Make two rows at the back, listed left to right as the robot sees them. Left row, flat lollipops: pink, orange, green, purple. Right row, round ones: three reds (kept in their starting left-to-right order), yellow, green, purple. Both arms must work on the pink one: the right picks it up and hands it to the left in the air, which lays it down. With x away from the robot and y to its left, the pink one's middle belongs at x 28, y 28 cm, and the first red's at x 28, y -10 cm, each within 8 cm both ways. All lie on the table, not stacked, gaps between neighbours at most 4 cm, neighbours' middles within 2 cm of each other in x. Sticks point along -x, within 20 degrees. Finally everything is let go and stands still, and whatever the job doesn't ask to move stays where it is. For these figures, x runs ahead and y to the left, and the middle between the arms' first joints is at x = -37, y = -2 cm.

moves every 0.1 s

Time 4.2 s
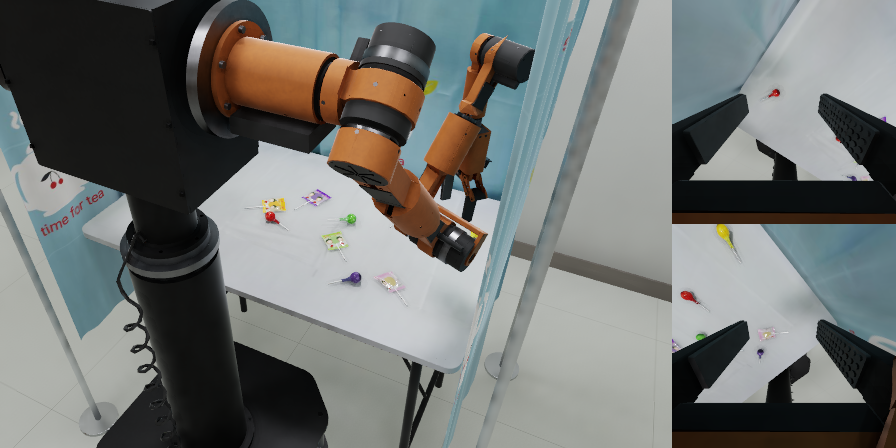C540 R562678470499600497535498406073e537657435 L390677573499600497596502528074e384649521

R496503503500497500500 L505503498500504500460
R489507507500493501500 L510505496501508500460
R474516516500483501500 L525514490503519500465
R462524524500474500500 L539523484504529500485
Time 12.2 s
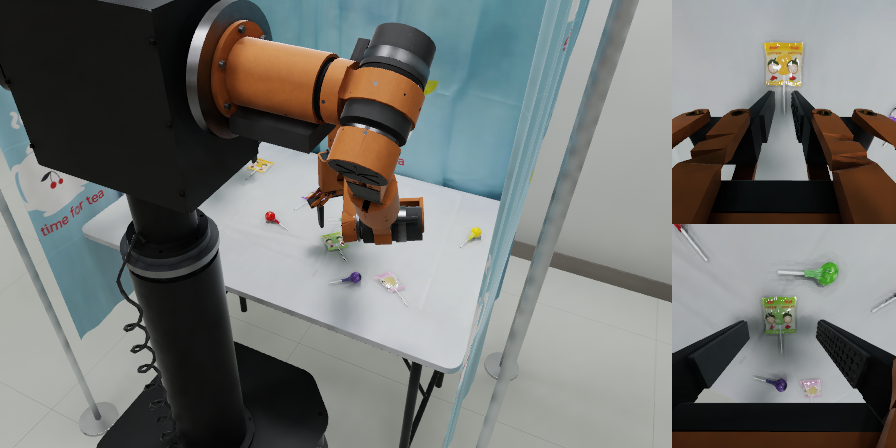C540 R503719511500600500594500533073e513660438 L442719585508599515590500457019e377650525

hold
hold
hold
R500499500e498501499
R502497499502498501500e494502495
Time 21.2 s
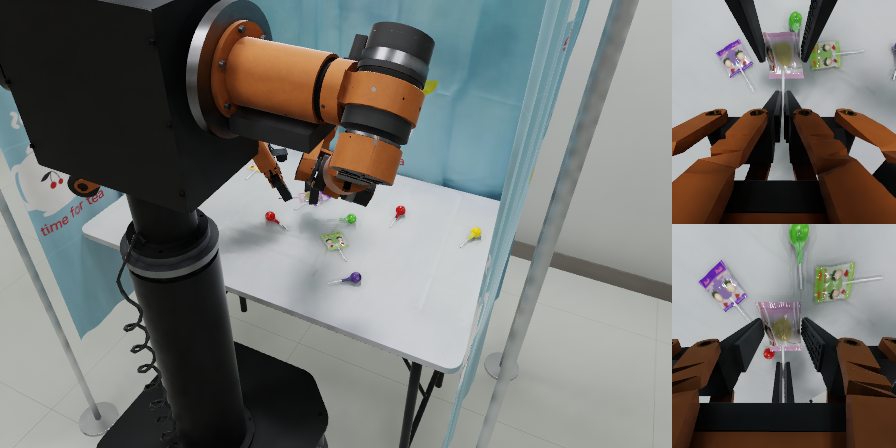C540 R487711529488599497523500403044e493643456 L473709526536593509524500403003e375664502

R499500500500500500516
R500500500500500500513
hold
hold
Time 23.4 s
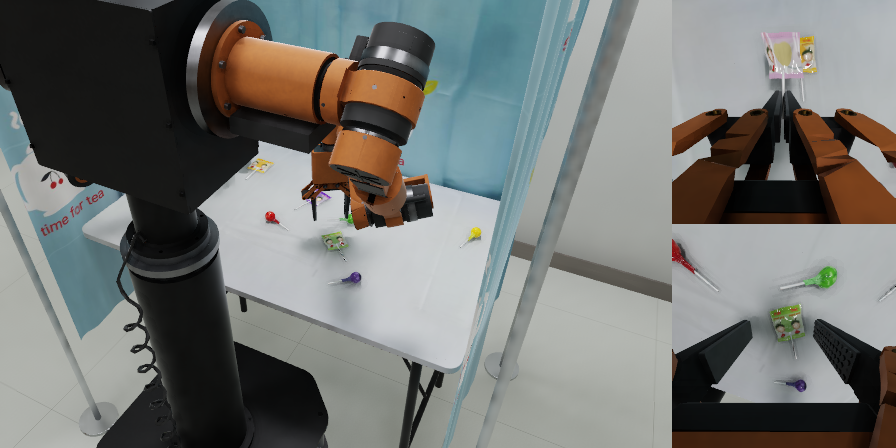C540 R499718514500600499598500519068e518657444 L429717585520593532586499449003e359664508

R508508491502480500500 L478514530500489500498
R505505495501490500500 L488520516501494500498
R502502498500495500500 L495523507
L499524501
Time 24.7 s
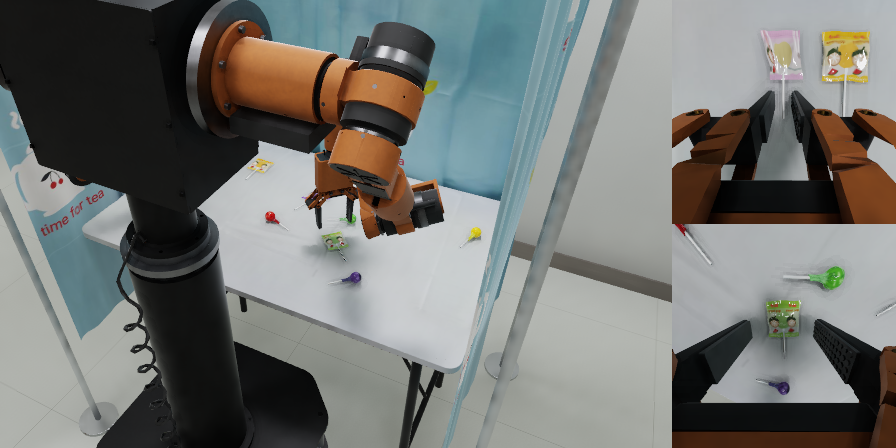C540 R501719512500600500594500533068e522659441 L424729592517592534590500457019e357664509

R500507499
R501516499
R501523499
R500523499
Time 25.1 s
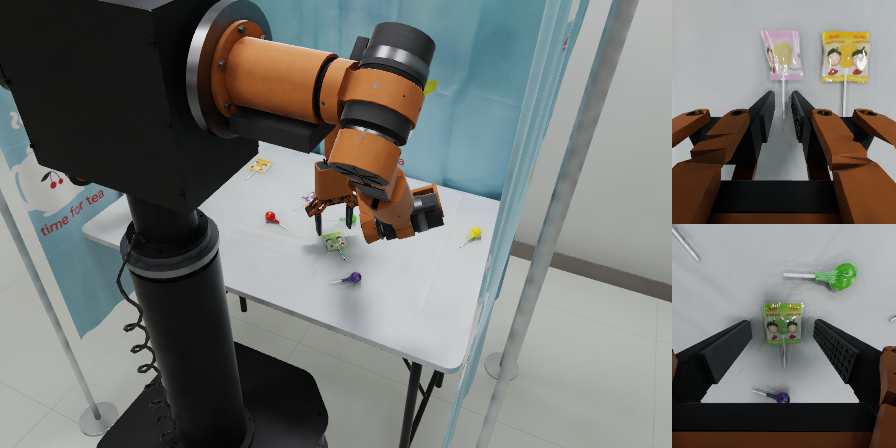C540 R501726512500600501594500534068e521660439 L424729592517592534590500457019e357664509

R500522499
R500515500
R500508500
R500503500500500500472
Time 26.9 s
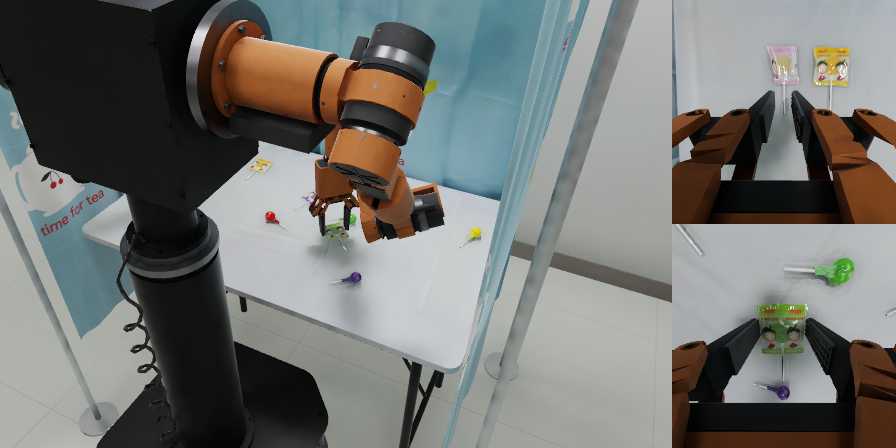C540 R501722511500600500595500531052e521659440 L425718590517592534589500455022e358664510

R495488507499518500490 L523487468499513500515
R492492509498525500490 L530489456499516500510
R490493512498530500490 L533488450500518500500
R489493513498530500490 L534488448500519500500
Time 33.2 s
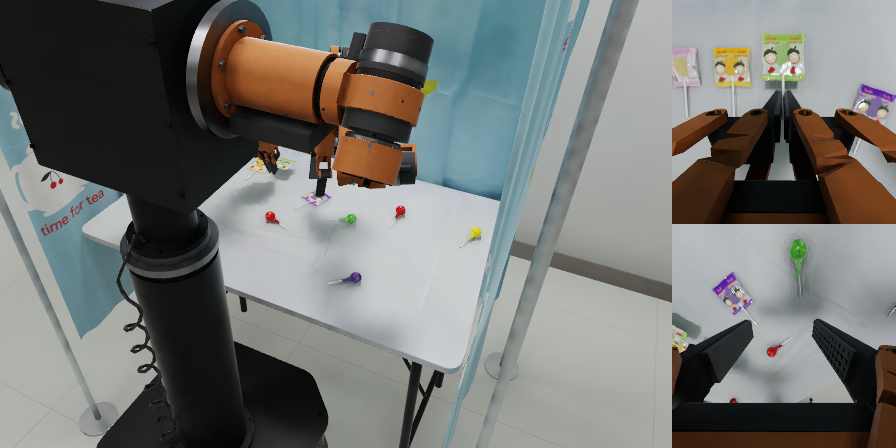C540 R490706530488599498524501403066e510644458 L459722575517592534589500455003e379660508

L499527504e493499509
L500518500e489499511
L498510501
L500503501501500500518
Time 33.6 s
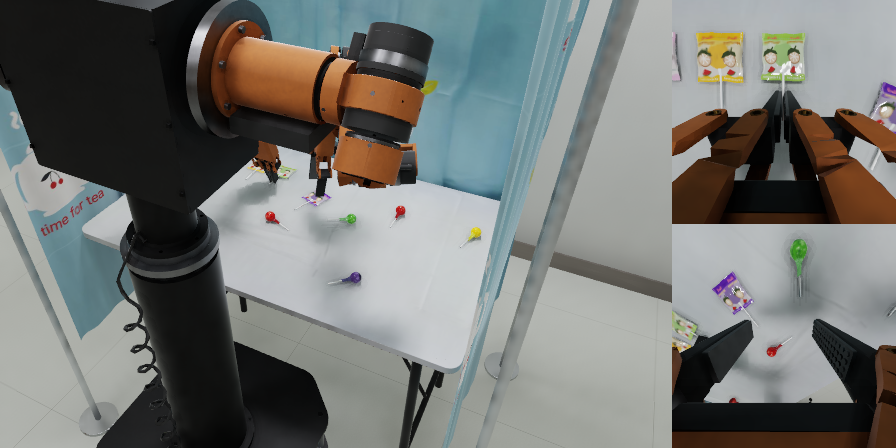C540 R490706530488599498524501403066e511644459 L459729575517592534590500456004e377659510

Re509499502 L500500500500500500518
Re509499502 L500500500500500500515e496498507
Le496498507
hold
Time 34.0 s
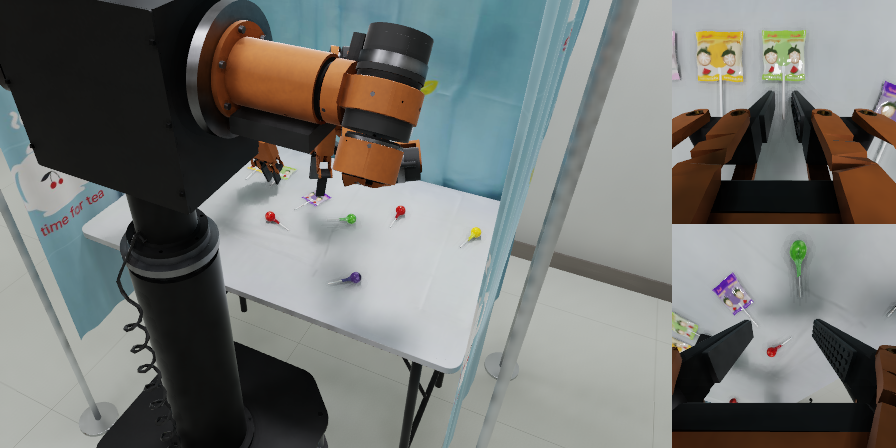C540 R490706530488599498524501403066e513644459 L459729575517592535590500456019e376659512

hold
hold
hold
hold
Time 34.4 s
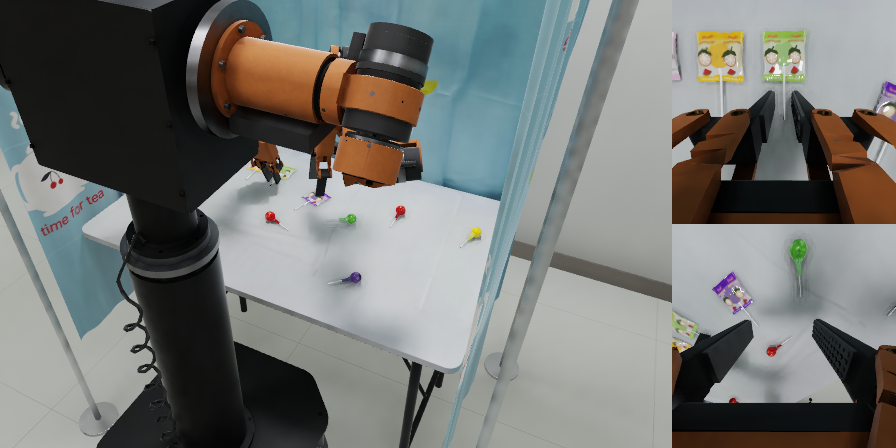C540 R490706530488599498524501403066e513644459 L459729575517592535590500456019e376659512

hold
hold
R503500496500499499500 L500494500
R505500493 L500487500
R515501482501497496500 L501477499
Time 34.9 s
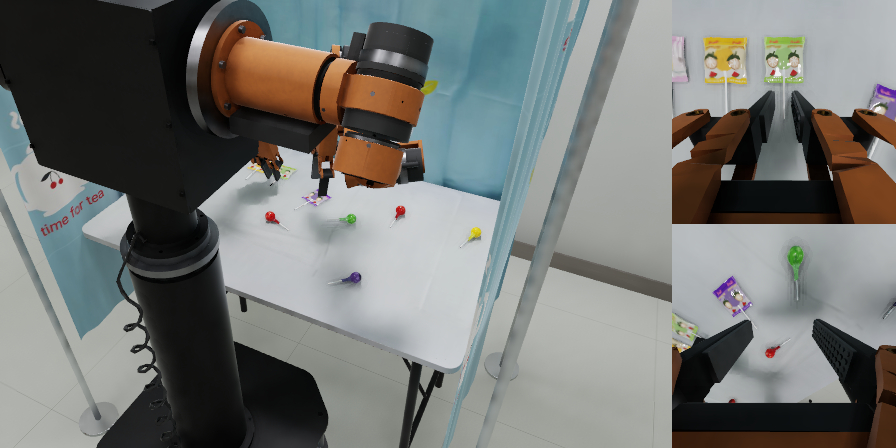C540 R492705528490599499525501403066e515646457 L459725575517592535590500457019e377658513

R524501470501495493500 L501470498499501500500
R527501466501495493500 L513481489497506501509e508489514
R527501467501495494500 L525493479495509503509e515486515
R518502478501497496500 L535497470493513504506
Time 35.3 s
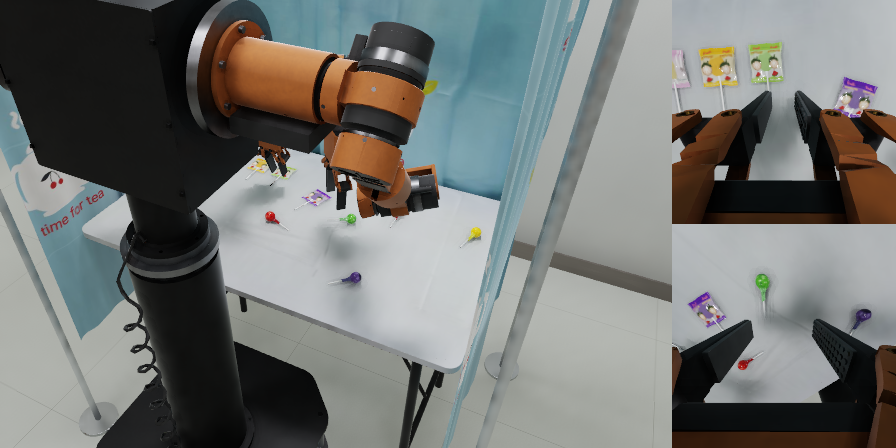C540 R503705515499600500532500405066e520654448 L466719569517595527585500447027e382654517

R509501489 L544498463492517505500
R504500495 L543498463492516506500
L541497466493515506500e541468507
L527497478496510503500e526476508
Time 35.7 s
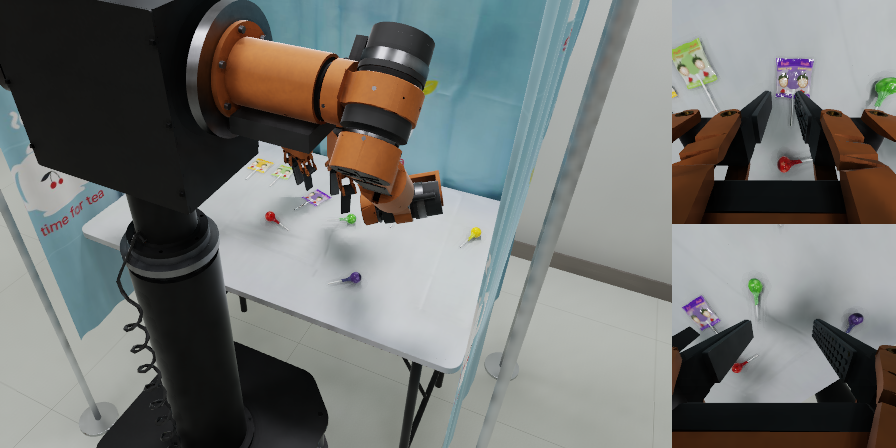C540 R505705513500600500532500405066e522655446 L483718553514598513570499429027e398643519

L514497490498504501500
L505500496
hold
hold
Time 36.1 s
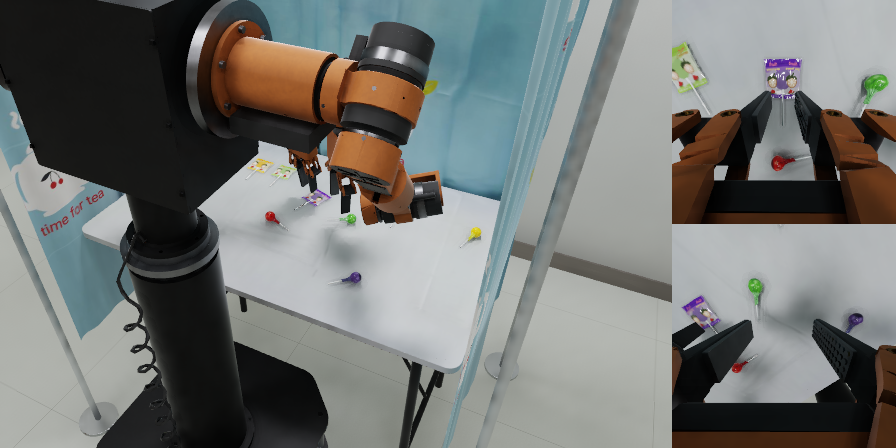C540 R505705513500600500532500405066e522655446 L485719552513599511569499428027e400641519

hold
L498502498
L495505495
L491513493500501501500
L488520491
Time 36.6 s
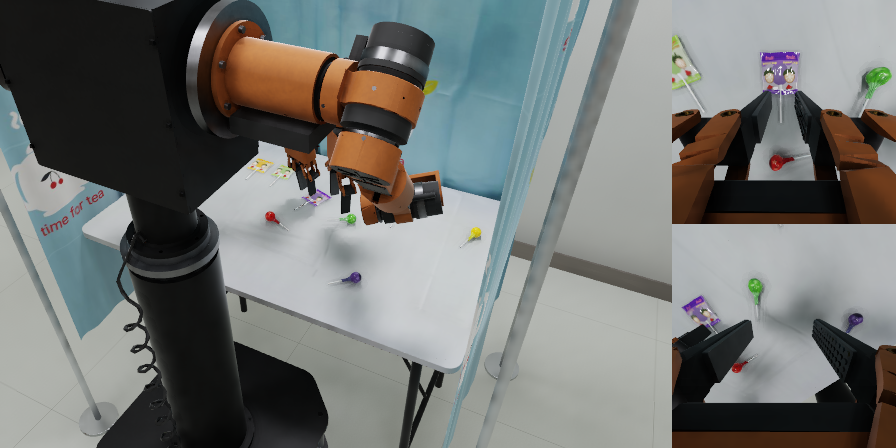C540 R505705513500600500533500405066e522655446 L483721549513599511568499427027e399643518

L493522493
L497523498
L499516500
L500509500
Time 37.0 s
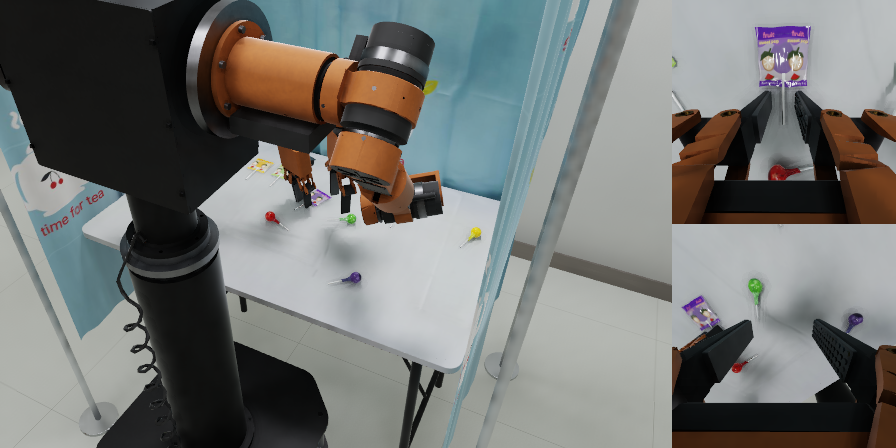C540 R505705513500600500533500405066e522655446 L481729549512599511569500427027e397645517

L500504500501501500480
L500501500501501500480
L499501500500500500489
L500500500
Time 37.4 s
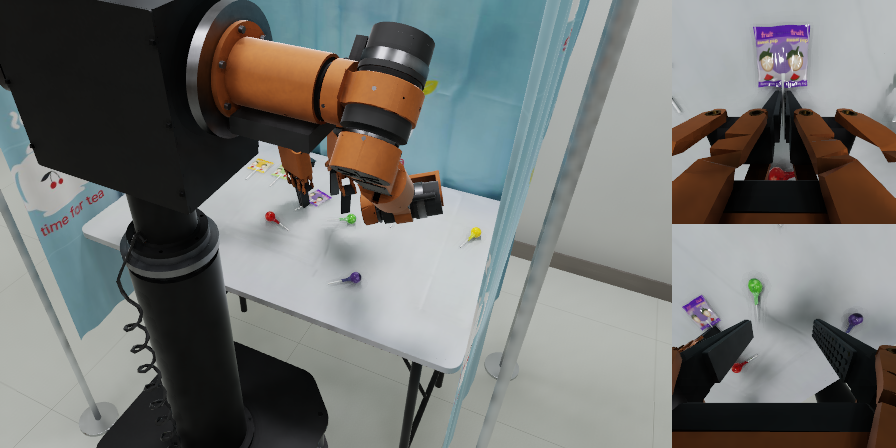C540 R505705513500600500533500405066e522655446 L482730548513598512568500427003e397646516

hold
hold
L499500500500500500496
hold
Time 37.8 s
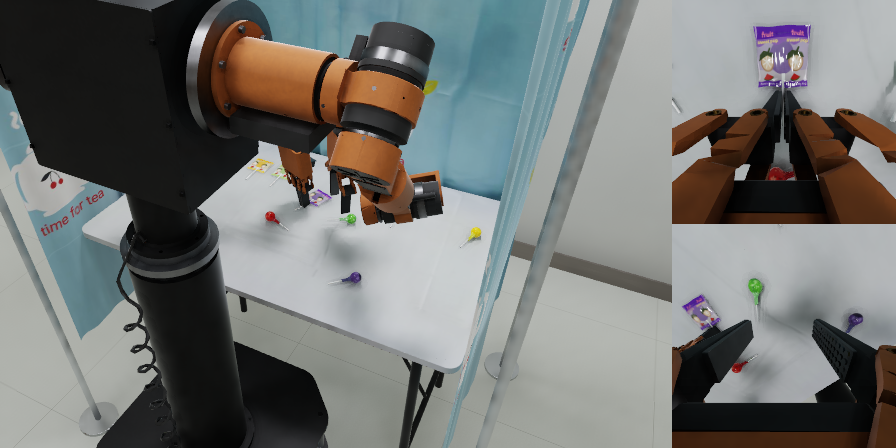C540 R505705513500600500533500405066e522655446 L482730548513598512568500427003e397646516

hold
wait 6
L500494500
L500488500
L500476500
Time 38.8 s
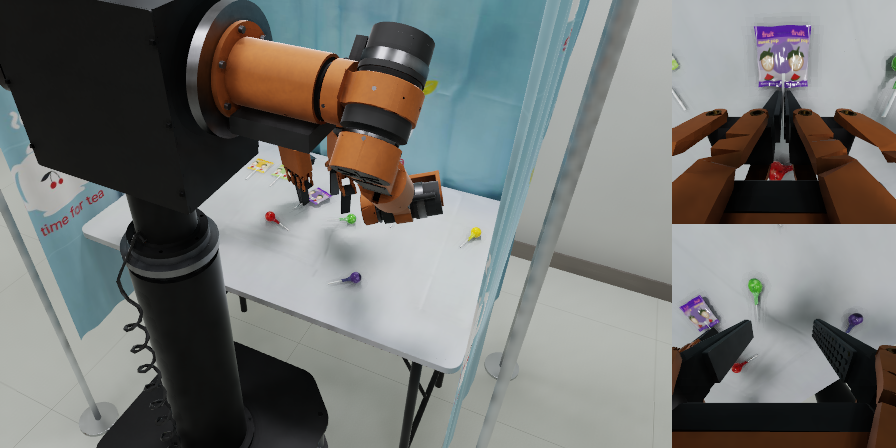C540 R505705513500600500533500405066e522655446 L482726548513599512568500426002e397645517

L500465501
L498476515500492500498
L495490528500485500498
L492498539500480499498
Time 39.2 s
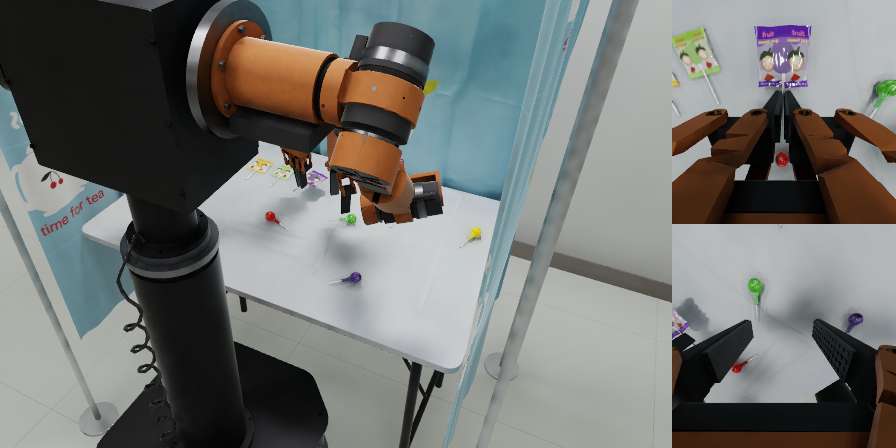C540 R505705513500600500533500405066e522655446 L480718556511599513579500438002e398642520

L491503546500476499498e504480519
L494512533500484500498e504482517
L497518519501492500498
L499522507500496500498
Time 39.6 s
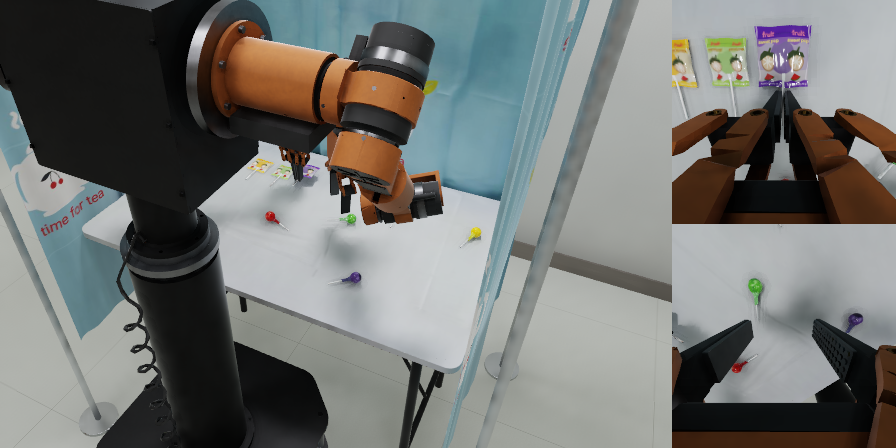C540 R505705513500600500533500405066e522655446 L477723569508598516590500456002e400637525

L500522502
L501515500
L500507500
L500502500500500500518e498497506
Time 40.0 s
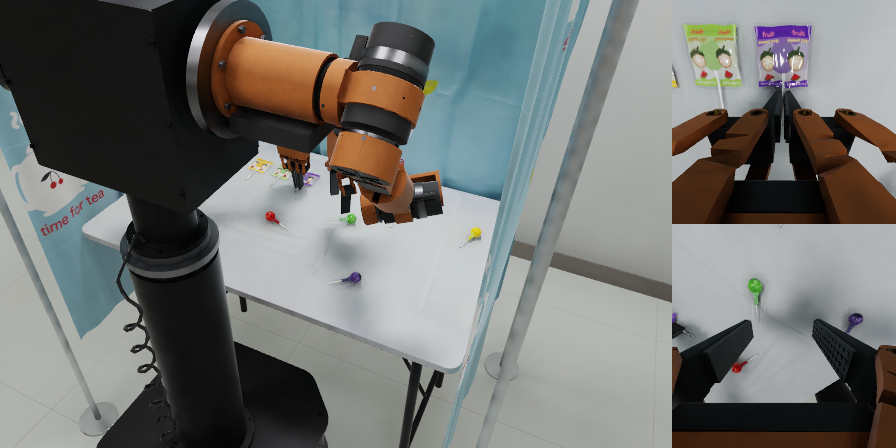C540 R505705513500600500533500405066e522655446 L477730568508599515590499457004e401636524

L500500500500500500518e497496507
L500500500500500500515
hold
hold
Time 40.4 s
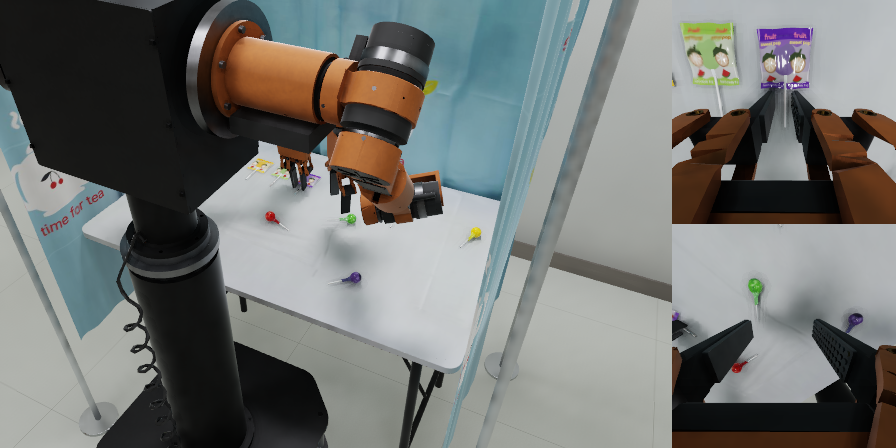C540 R505705513500600500533500405066e522655446 L477730568508599515590499457019e401635525

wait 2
L500495500
L500491500
L500480500
L500470500
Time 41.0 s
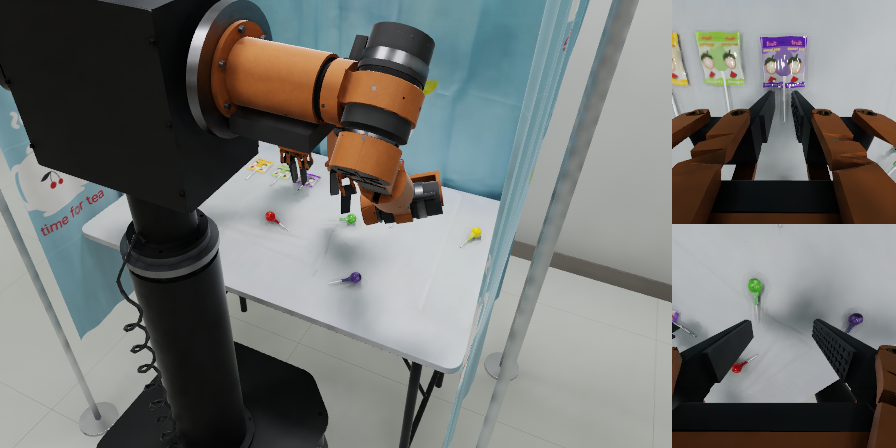C540 R505705513500600500533500405066e522655446 L478723568508599515590499457019e400635527

L500477501500500500527
L499488501500500500527
L499495500500500500518
hold
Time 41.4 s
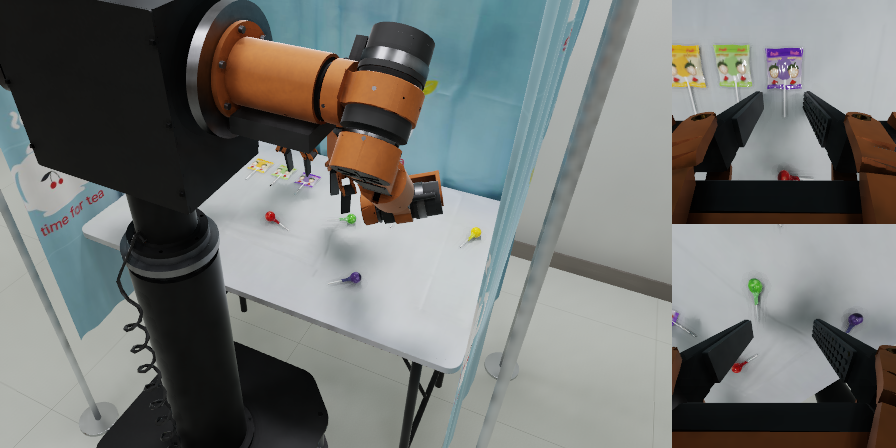C540 R505705513500600500533500405066e522655446 L478718569508598515590499457046e399635528

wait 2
L500500499e499501500
L498500495498502499500e496505498
L495501491496505498500e492511496
L490502489495506498500e488515493
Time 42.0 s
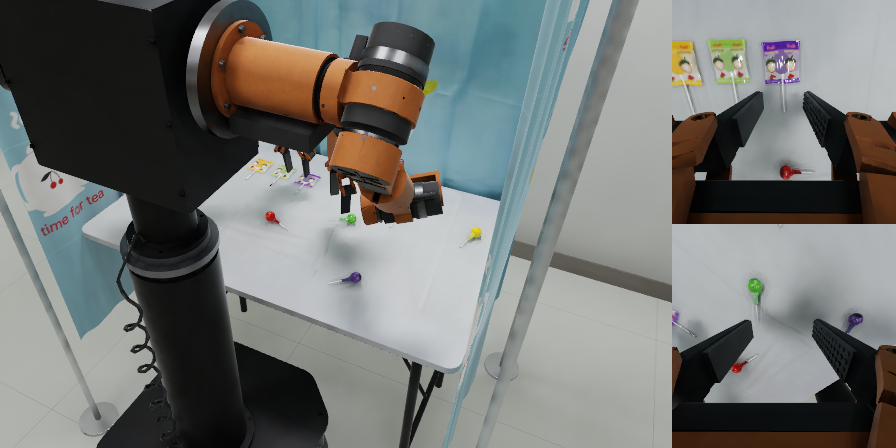C540 R505705513500600500533500405066e522655446 L476718566511599511588496452046e396638527

L486502489494506497500e485519491
L481501490493507496500e482522489
L475500492493508495500e479524486
L468500495494507495500e476526483
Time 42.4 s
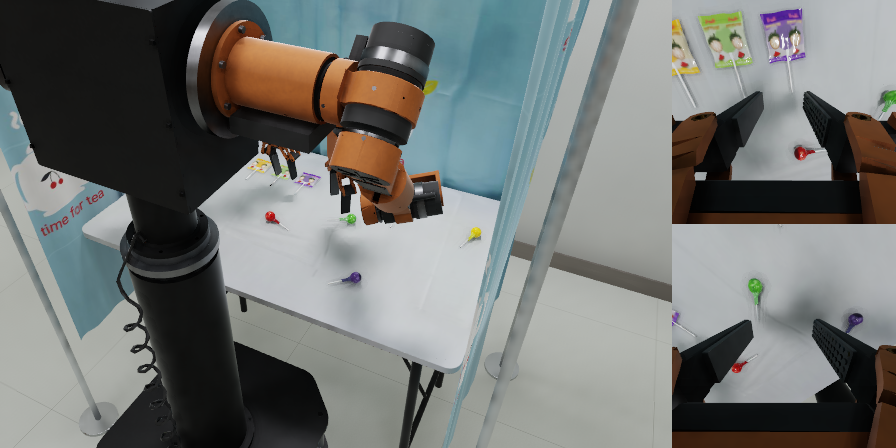C540 R505705513500600500533500405066e522655446 L467717562518598500580485443046e388647521

L460500498496506495500e474527480
L451501501497506494500e471527478
L443501504498506495500e470525476
L435502504500505496500e471523475
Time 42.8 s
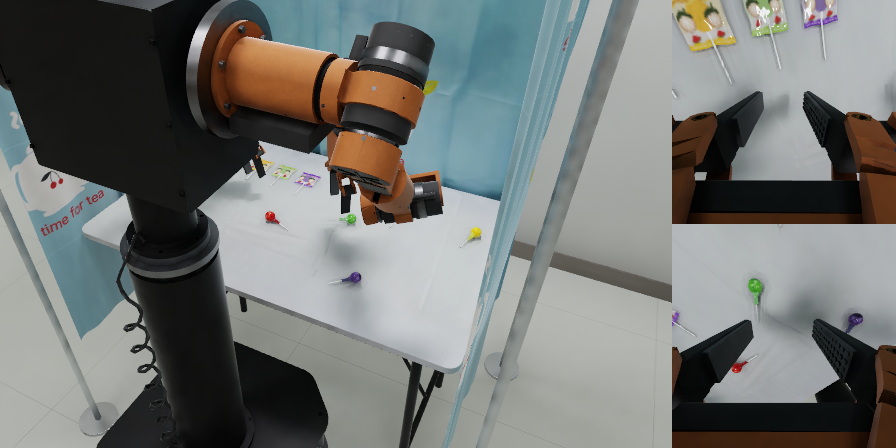C540 R505705513500600500533500405066e522655446 L445717564526596494572477435046e376658512

L431502502501504497500e471521473
L426503500502503499500e472518474
L426501499503503500500e474515474
L428500496503502501500e476512476
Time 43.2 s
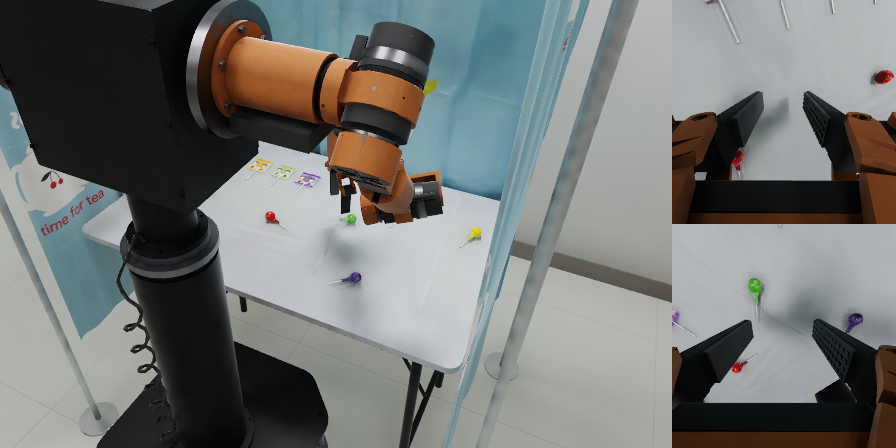C540 R505705513500600500533500405066e522655446 L413717564527596496568478430046e364666501

L433499493503502502500e478510478
L441499491503502502500e481508480
L452498491502501502500e485506484
L465498493501500502500e489504489
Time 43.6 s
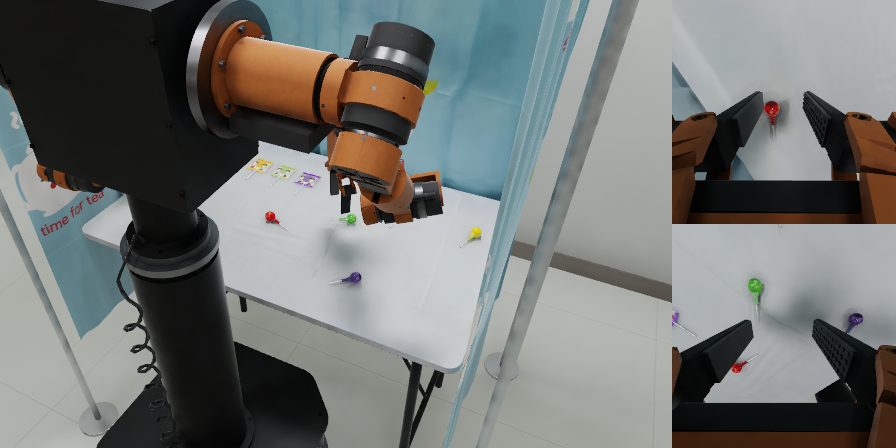C540 R505705513500600500533500405066e522655446 L390717561524597499566483427046e357669493

L481499496e494502494
L493500498e498501497
hold
hold
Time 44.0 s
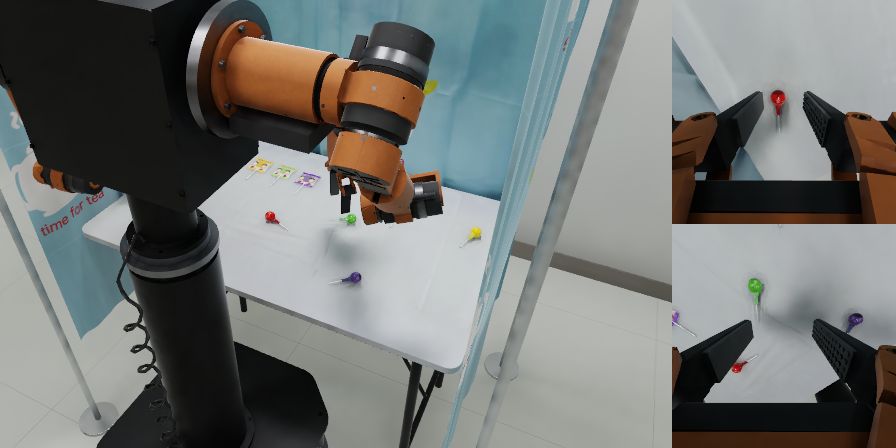C540 R505705513500600500533500405066e522655446 L386717561524597500566483427046e356669492

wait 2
L500503500501501500500
L499506500
L498515499
L499522500
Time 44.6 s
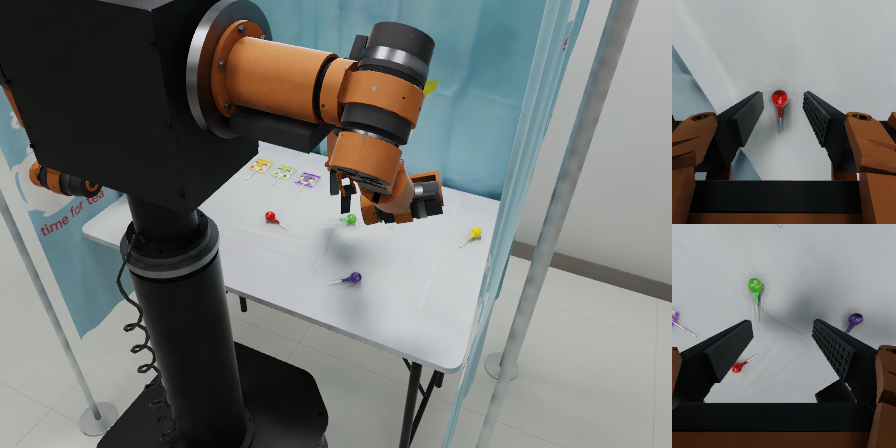C540 R505705513500600500533500405066e522655446 L386721561524597501566484426046e354670490

L499523499
L499521500
L500514500
L500507500
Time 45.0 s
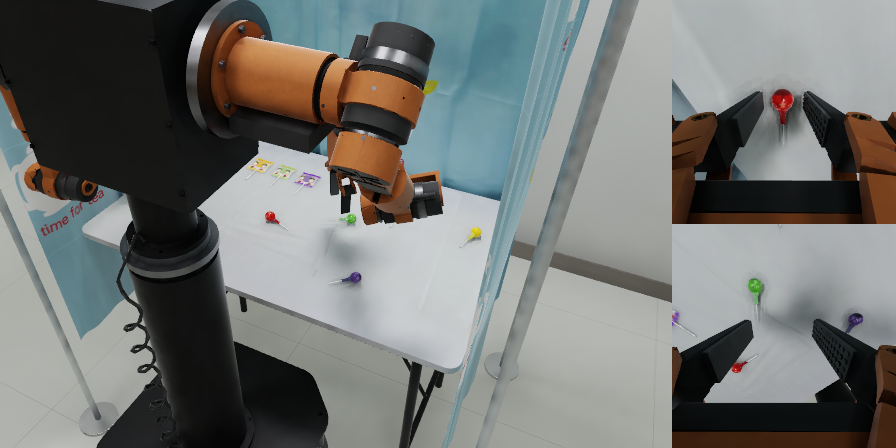C540 R505705513500600500533500405066e522655446 L386728560524597500566484426046e353670488

L500503500500500500466
L500501500500500500466
L500500500500500500477
L500500500500500500489
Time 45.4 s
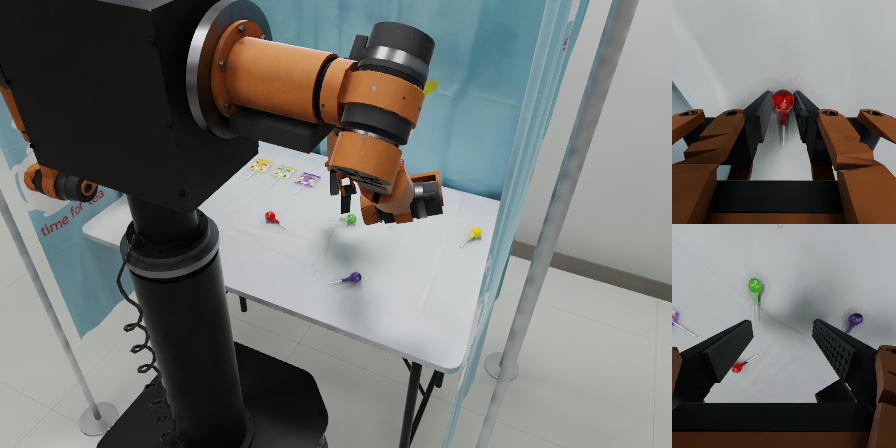C540 R505705513500600500533500405066e522655446 L386729560524597500566484426024e353670487

L500500500500500500489
L500500500500501500489
hold
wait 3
R497501501500496499479 L500493500
